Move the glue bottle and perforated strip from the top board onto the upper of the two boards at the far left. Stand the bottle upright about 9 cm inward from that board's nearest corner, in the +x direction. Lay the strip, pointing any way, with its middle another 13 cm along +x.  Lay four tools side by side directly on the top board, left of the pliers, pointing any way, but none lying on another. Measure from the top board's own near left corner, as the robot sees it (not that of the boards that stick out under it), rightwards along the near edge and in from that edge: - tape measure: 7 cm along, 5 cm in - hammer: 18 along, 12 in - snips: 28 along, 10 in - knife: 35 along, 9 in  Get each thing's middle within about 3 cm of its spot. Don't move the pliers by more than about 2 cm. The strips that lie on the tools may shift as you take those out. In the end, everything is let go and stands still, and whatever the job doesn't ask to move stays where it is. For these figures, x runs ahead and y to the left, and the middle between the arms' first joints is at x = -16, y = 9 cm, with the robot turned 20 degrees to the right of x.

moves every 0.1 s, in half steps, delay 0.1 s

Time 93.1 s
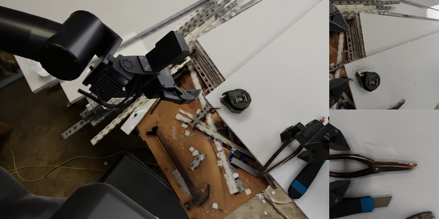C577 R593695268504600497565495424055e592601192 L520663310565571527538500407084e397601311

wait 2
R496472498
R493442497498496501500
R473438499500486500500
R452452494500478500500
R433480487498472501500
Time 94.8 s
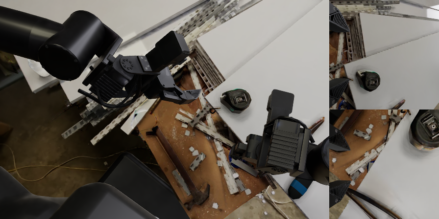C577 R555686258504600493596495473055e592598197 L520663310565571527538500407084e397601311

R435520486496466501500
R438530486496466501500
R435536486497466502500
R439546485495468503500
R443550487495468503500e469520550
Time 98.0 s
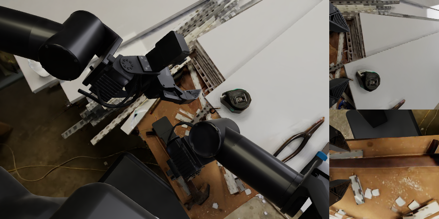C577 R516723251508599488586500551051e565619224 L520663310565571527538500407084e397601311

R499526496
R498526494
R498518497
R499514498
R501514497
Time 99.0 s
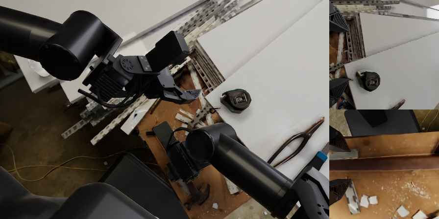C577 R516732250507599488586500551050e563624222 L520663310565571527538500407084e397601311

R498500501500498500460
R500500500500498500460
R501500502500500500476
R501500502500500500476
R501500502500500500476
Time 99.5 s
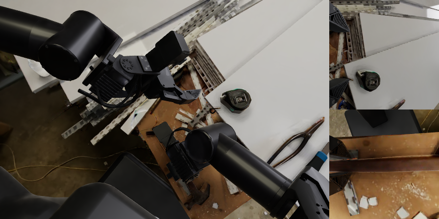C577 R516732250507599488586500551026e563623222 L520663310565571527538500407084e397601311

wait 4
R501468502502498499490
R504438502
R508406512500484500490
R517390522500472500490
R524394532503466501490
R526404535503462501490
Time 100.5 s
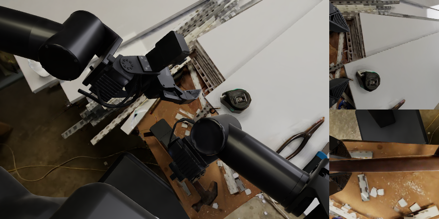C577 R519714250509599487578501562026e567615225 L520663310565571527538500407084e397601311

R527412533503460501490e512424533
R525414534503460501490e512424528
R536418531503460498490
R536426531503460498490
R541436533502460499490e520392508
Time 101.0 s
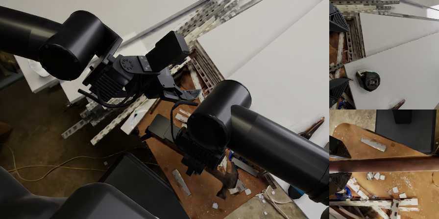C577 R526694257512599491553501585026e571597231 L520663310565571527538500407084e397601311

R549446534501460497490
R561456534502460496490
R570464532502460496490
R575478529501464494490
R578486530501468494490
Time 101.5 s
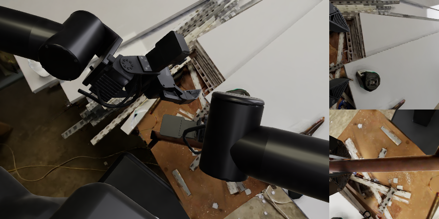C577 R537684267514599497520500598026e575571230 L520663310565571527538500407084e397601311

R573492530499468496490
R574496532499470496490
R575496536501472497490e522486471
R574498535501472497490e527498468
R570500532500472500490
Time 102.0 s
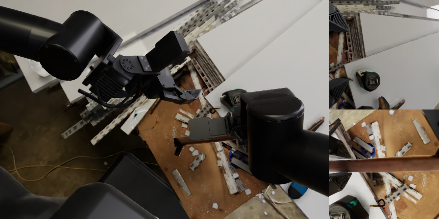C577 R554683276516599502489500599026e578561225 L520663310565571527538500407084e397601311

R566500530499472498490
R572496536501472497490
R569498538502472499490e516512484
R571498537502472499490e516520484
R568500536500472500490
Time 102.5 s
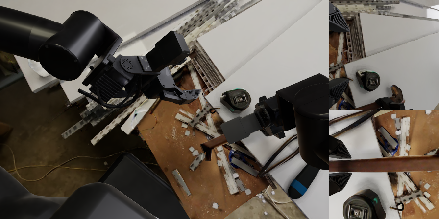C577 R570684284516599506461500592026e581561221 L520663310565571527538500407084e397601311

R561504534500472500490
R556506533502478499490
R539506522500484500490
R526514517500488500490e503530505
R516522513500492500490e504534502
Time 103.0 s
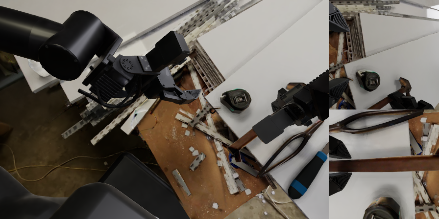C577 R583685291515598509442501582026e582566221 L520663310565571527538500407084e397601311

R508524509501496502490
R507518510501496502490
R507512510501496502490
R504508507
R502508503
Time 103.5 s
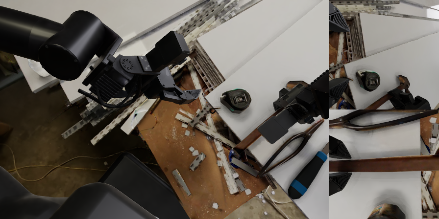C577 R586690293514598510438501579026e582572223 L520663310565571527538500407084e397601311

R498512504e507520496
R498514504e506522494
R494512502
R497504502
R498498504
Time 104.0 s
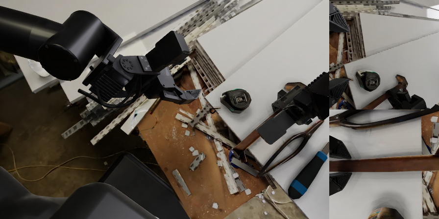C577 R587693292514599509438501578026e582575222 L520663310565571527538500407084e397601311

R499496506
R499496506
R499496506
R501498504
hold
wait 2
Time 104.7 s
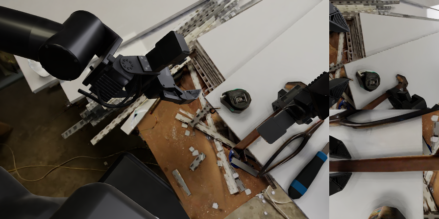C577 R587692293514598510438501579026e582575222 L520663310565571527538500407084e397601311

hold
R500500500500498500524
R500500500500498500524
R499500498500500500521
R498502497498500501508
R498502497
R499502498
